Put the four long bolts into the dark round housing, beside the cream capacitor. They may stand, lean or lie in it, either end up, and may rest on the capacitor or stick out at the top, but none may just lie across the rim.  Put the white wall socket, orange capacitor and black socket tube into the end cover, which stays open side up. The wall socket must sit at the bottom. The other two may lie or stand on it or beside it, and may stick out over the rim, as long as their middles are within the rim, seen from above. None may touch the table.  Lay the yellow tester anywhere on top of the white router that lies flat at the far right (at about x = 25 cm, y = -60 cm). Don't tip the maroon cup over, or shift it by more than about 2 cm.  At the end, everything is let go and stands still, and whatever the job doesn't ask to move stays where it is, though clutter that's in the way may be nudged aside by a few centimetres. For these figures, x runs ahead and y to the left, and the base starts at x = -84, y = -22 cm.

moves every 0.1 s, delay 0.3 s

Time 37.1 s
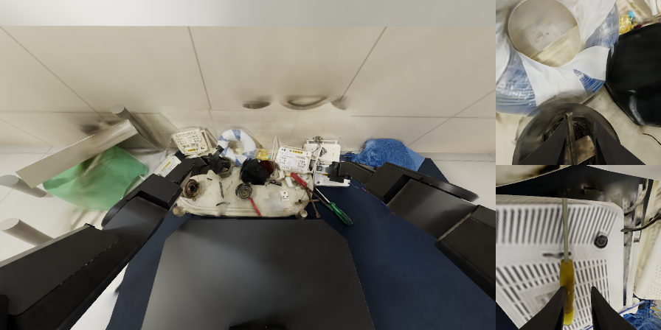C559 R620674344514591538522460589022e610570278 L473661354555566552569499428023e424588269

R426494478491491507528 L491499486496524511509
R430495477490491506528 L489504488496526512509
R432498475489492506516 L485509488496526513505
R430500473489491506500 L482511487496525514500
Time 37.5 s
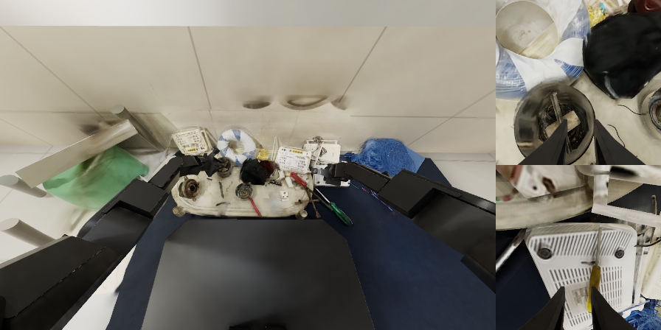C559 R606669335512595530519468593028e618570269 L470654345560570538554499416025e416586265

R431501473489491505500 L483511486497526514500
R433501473488492504500 L485512487498526515500
R436503474489493503500 L489511488499526514500
R440505475491494503500 L495510487500527513500
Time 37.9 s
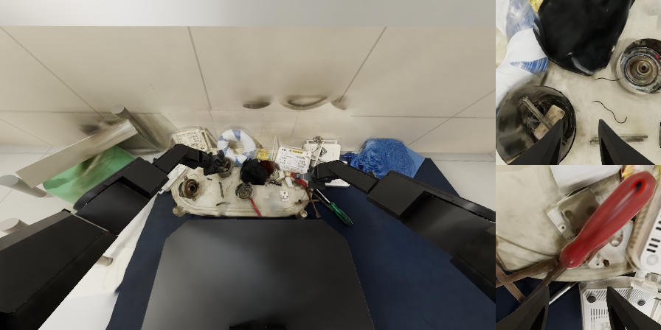C559 R582668325505599515509485598049e614573270 L470656339558581510515501401031e416576279

R455510478494497503500 L501511485502528513500
R469516482497499502500 L501511485503529512500
R488517487 L502510485504529510500
R498518490 L503509487506529510500
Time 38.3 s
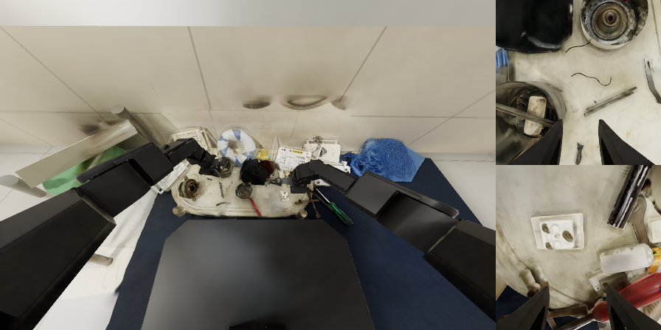C559 R559668318502600502501498600049e605579273 L465660334541591490476500403031e420568290

R505513493 L504509486507529509500
R505509493 L505510484507530508500
R502506494 L505511483508530507500
R501506494 L505512483509530506500
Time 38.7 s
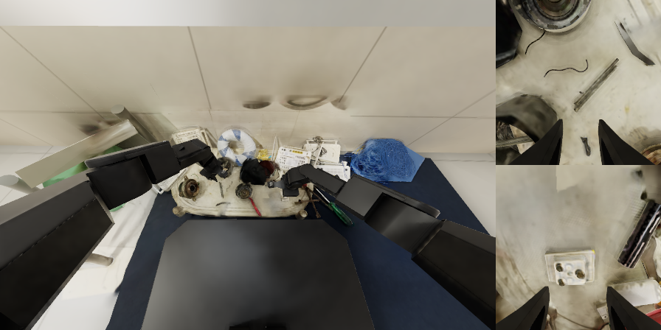C559 R552672315501600501500499600049e600582273 L464665329519597485439500420031e425565295

R501506494 L504513481508528505500
R501505494 L500515480508526504500
R501505494 L498519482506518503500
R501504496 L496523480502510502500
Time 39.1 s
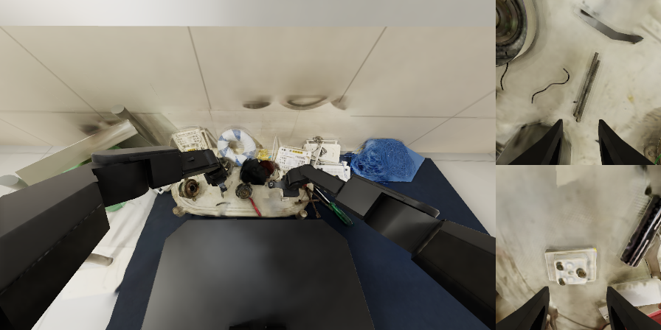C559 R553673315501600501500499600049e600582273 L466670324504600493412500453031e428565296

R501502499 L494522485500504502500
L493519491
L497510500
L497505500
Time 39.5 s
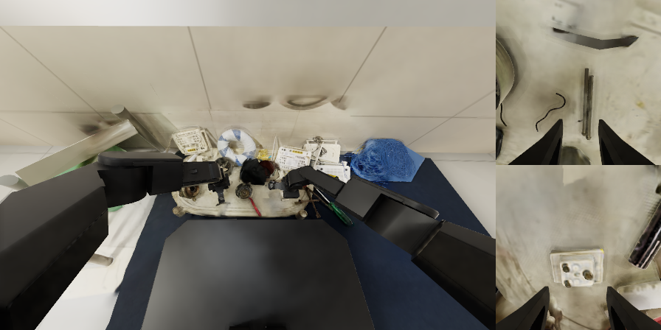C559 R553674313501600500500500600049e600583273 L467676319500600501403501475031e429567295

L496504498
L496504498
L496504498
L497504497
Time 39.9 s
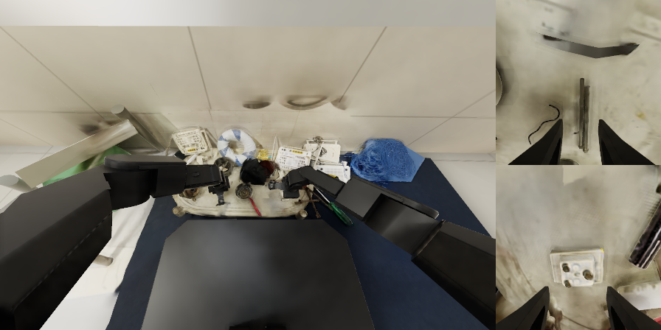C559 R553674313501600500500500600049e600583273 L467678319500600501403500475031e431569295

L498503497
L499502498
hold
hold
R500506500 L499504501
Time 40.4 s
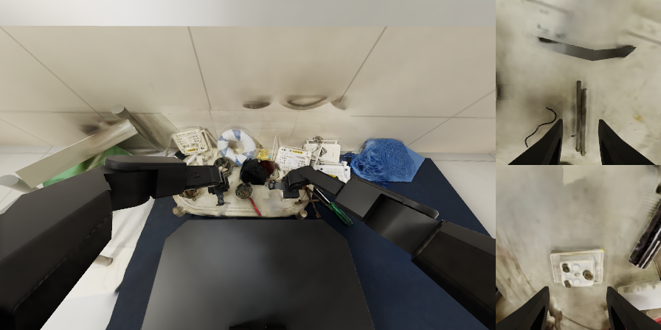C559 R553674313501600500500500600049e600583273 L466679318499600501403499475031e431569294

R501512499500499501500 L498508501
R502515497 L499511500
R504514499 L500511500
R503512501 L500509500
R502510501 L499507501
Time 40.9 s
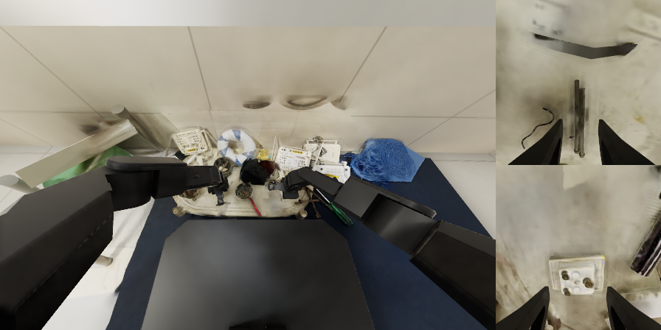C559 R552677313500600500499500600049e598583273 L466681319499600501403500475031e432570294

R503509501 L499507500
R503508501 L500507500
R502505502 L501504499
R501502502 L500502499
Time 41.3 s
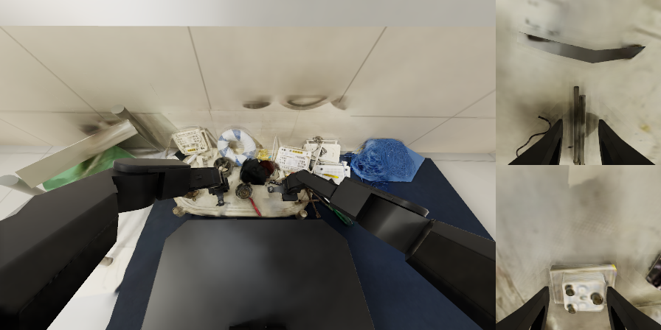C559 R553681312500600499499501600049e596584274 L466684319499600501403499475031e434572294

R502502501 L501502499
R502502500 L501502498
R503502501 L501502499
R502502501 L501502499
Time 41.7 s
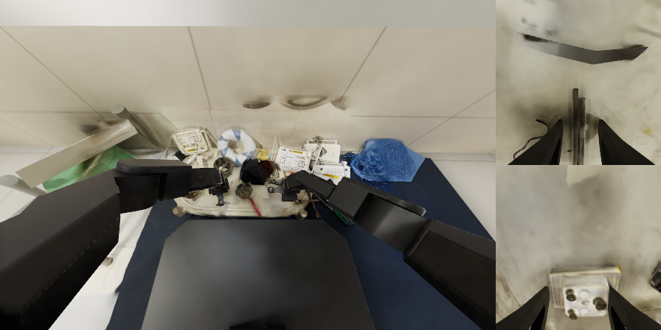C559 R553682312500600500499500600049e595584274 L466684319499600501403499475031e435572293

R502502500 L500502499
R502502500 L501502499
R502502501 L501502499
R502502501 L501502499
R502502500 L500502499
R503502500 L501502499
R502502500 L501502499
R503502500500500499460 L501502499500500500468
R503502500500500499460 L501502499500500500468
R502502499499499499465 L499502498500500500483
R502501500499499499468 L500502497500500500493
R502502499500500499468 L500502498500500500493
R502501500500500500468 L500502497500500500493
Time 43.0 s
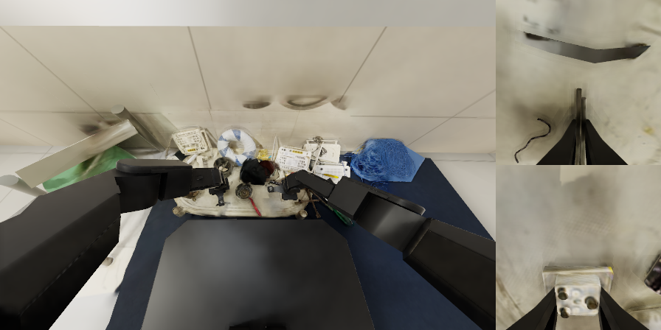C559 R553682313500600500499500600033e595584274 L466684319499600501403499475007e435572294

L500502498
L500502497
L500502497
L500502497
L500502497
L500502497
L500502497
L500502497
L500502498
L500502497
L500502497
L500502498
L500502497
R500495500 L500495497
R500489500 L500488498
R488481501501505501490 L503481501497494497493
R472476502502508502490 L498477507495486497493
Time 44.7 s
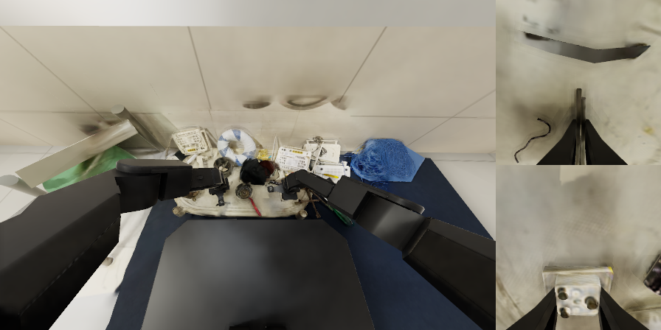C559 R553682313502600499498501600033e595584274 L466684319498600501403498475007e434572294

R451470502502516505490 L496473520494477496493
R439466501502523506490 L500472523492471493493
R437467501503523507490 L498474525493470493493
R442471500503521507490 L493476525493469493493
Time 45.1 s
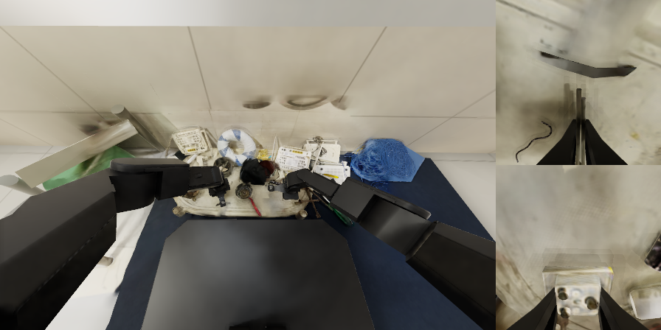C559 R553677312507600498509502600033e596585271 L467680316500600493407497464007e432571294

R454477502503517506490 L492477526494468492493
R460482502502514505490 L490477527495468492493
R471488502501508504490 L491478524496468490493
R476493502501503504490 L491479523496469490493
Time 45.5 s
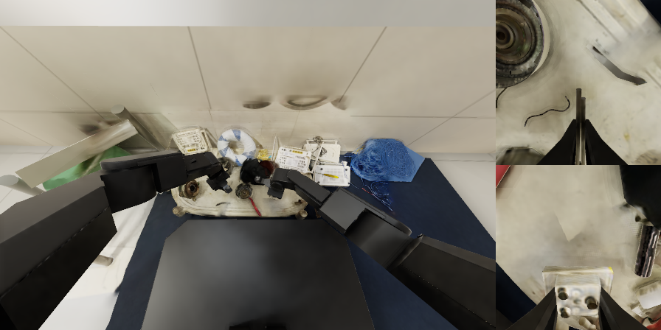C559 R536668311505600499540499592033e589593264 L470672320515597482428498430007e429569294

R487495503501502503490 L491481519496469489493
R492495502 L492481522498468488493
R495495502 L492481523499469487493
R495496502e502498504 L490481523500469488493
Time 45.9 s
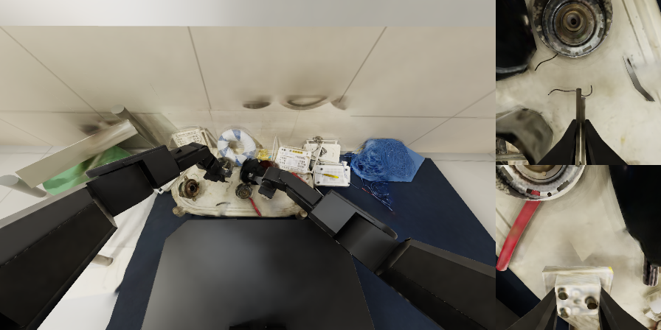C559 R527665311503600499548500588033e583596262 L471664328535592485464499407007e423570290

R495496502e502498505 L491481524502469488493
R496496502 L492481524503470487493
R499494506 L494481525505470487493
R499496505 L495480528507470488493
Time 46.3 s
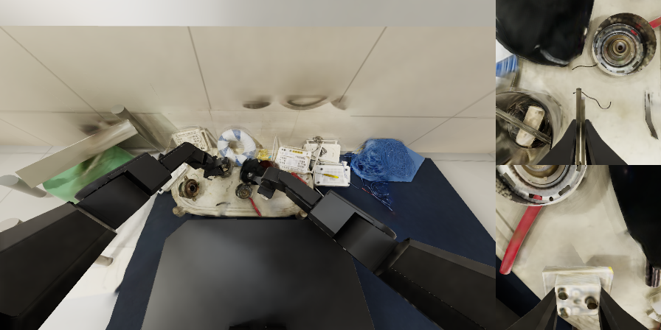C559 R526666310502600498550501587033e583596262 L471658335553585503506499400007e417576280

R499497505 L497482528507473489493
R500498503 L499483529508475489493
R500499502 L506486530508480490493
L509490526506486492493e519513496
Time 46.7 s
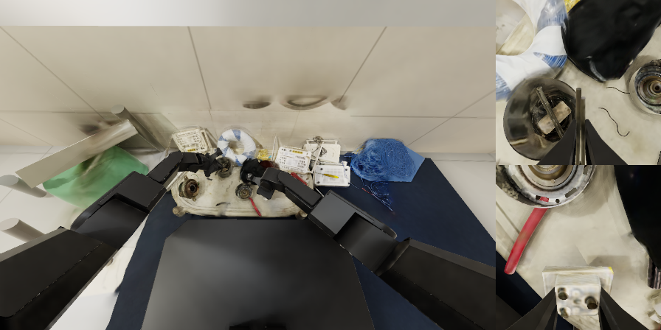C559 R525665310501600499549501587033e583595263 L469654343557576531548500412007e415584267

Re503497506 L504494523504492495493
Re504496507 L499498520502495497493
R502501501 L494500513
R499502499 L496493513
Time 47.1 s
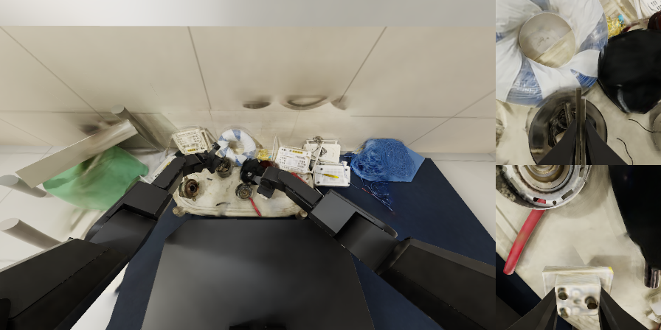C559 R525664311500600498551501586033e584595264 L471652352555566552569500427007e419589262

R498502498 L499491510
R498502498 L499493508
R499502498 L499492508
R499501498 L499492508
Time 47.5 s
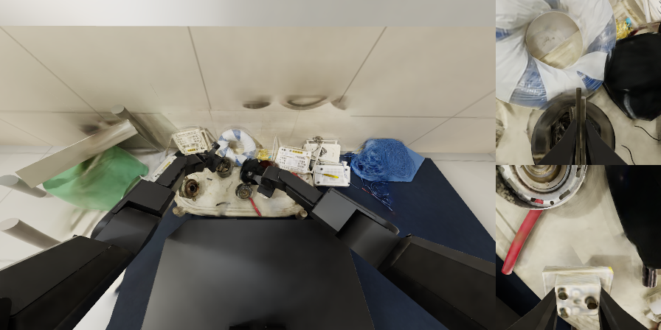C559 R526664312501600499550500587033e585594265 L470654354554567552570499428007e421589263

L499493508
L499495506
L500498503
hold
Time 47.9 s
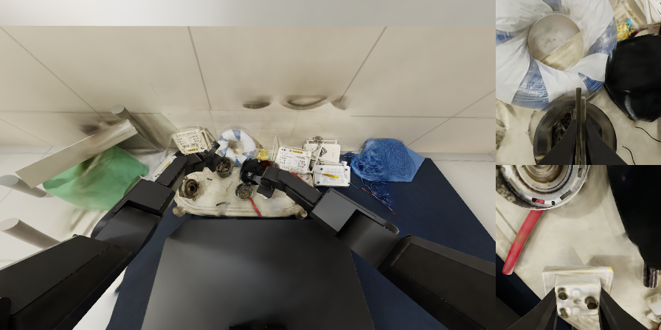C559 R525664311501600499550500587033e584594265 L470653355554566552570500429007e421589264

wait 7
L500506500
L500511500
L500521500
L500528500
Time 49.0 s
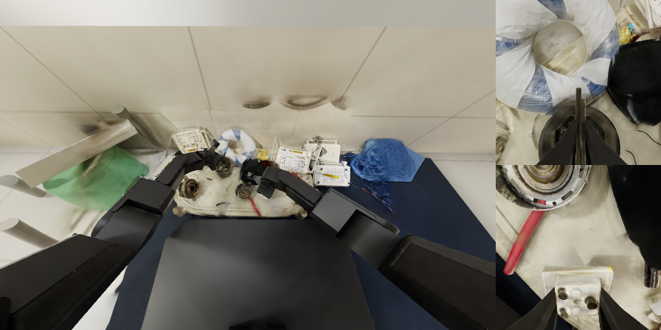C559 R525664311501600499550500587033e585594265 L470652356554565553570500429007e421589265

L501528498
L500525496497500502493
L498518497
L498513497
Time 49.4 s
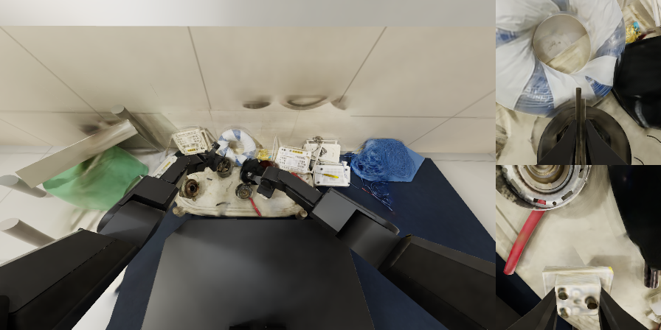C559 R525664311501600499550500587033e585594265 L470658357554563555571501429007e423588268

L499508498
L500505498
L501504498
L501503499
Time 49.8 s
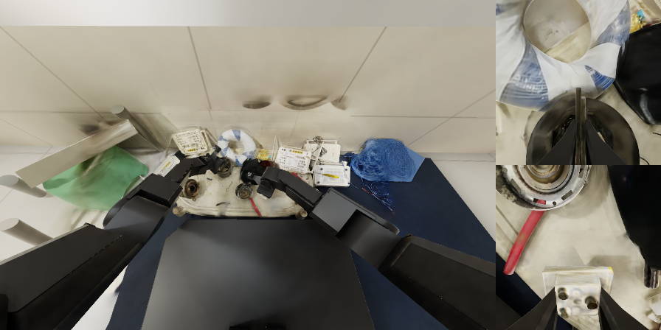C559 R525664311501600499550500587033e585594265 L469663357553565554571500430007e426588271

L501503499
L500503499
L500502499500501500517
L500502499500500500517
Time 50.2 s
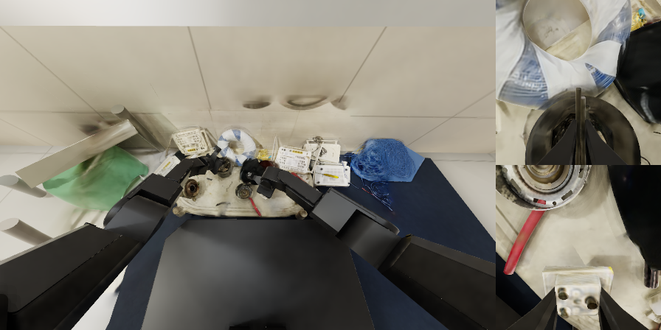C559 R525664311501600499550500587033e585594265 L469664357553565554571500430007e426588271

L499502499500500501514
hold
hold
hold
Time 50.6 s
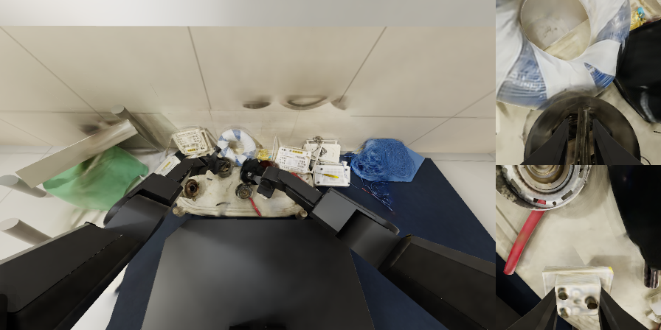C559 R525664311501600499550500587033e585594265 L469664357553565554571501429022e426587271

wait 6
L497495498
L495490496
L489477492
L477470489
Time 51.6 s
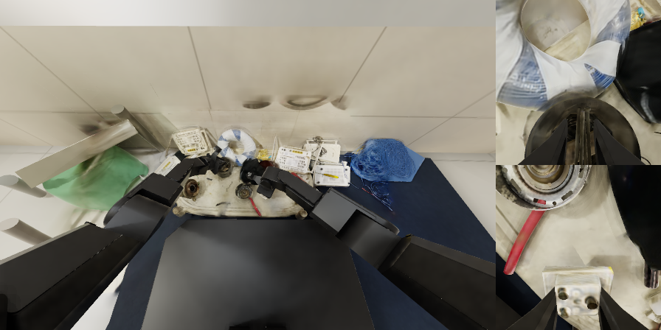C559 R525664311501600499550500587033e585594265 L470663357553565554570501429023e425588270

R493502502 L468468490501489499540
R486503503 L468471490501481499540
R468506507 L470474484501477499532
R451508511e457499522 L467475482500473499513
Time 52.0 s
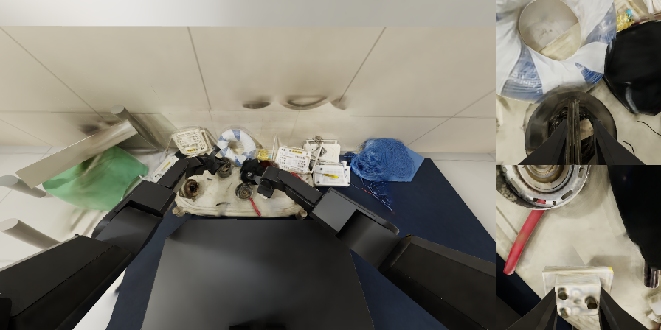C559 R525664311501600499550500587033e584594265 L467657352552567553572500430030e421590261

R444509512 L466472483500472499505
R447510512 L471470484501473498500
R466521508 L480472485502475497500
R483530504499500497490 L479476485501477498500
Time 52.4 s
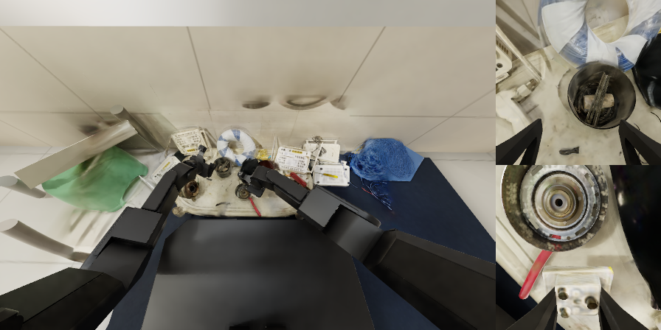C559 R511666313499600499550501587033e574594269 L452649345527571565592502460069e419596242

R501532501498501495490 L481482488500481499500
R509529499498501495490 L483485491501485499500
R506520501500500497490 L489491494500490499500
R501513501 L492495495500493499500
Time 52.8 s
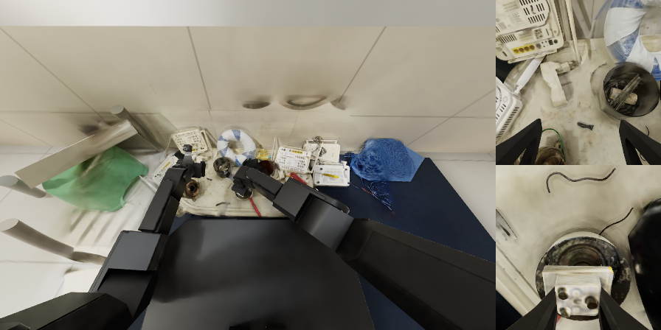C559 R496672316497600500549501587033e558592276 L441641339503571570600502494069e425600229

R499506502 L495498498500496499500
R500503502 L497501498
R502503501 L498502498
R502503500 L498502498
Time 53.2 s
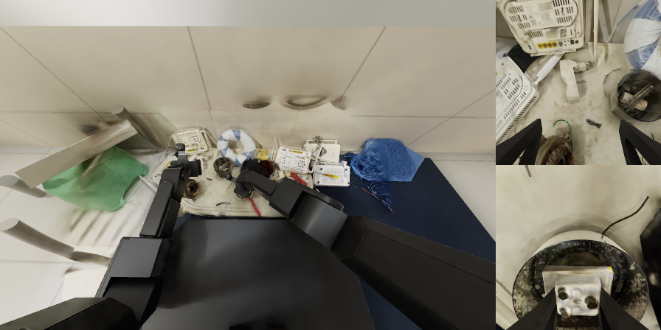C559 R498679316499600500550501586033e554591277 L438637337494571570600501507069e428601226

R502503500 L498502498
R502503499 L498502498
R502503499499500499514 L498502498
R502503499499500499510 L499502499
